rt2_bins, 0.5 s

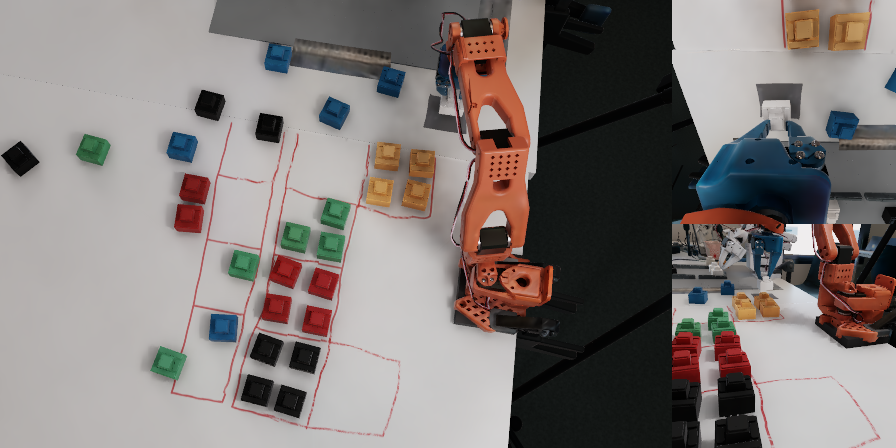R 68 -246 52, -1 -2 -100, 100 -3 -1, 15. Camera 150 212 896, 4 -29 -96, -99 -15 0

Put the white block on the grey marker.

0 128 128 120 132 129 128 255
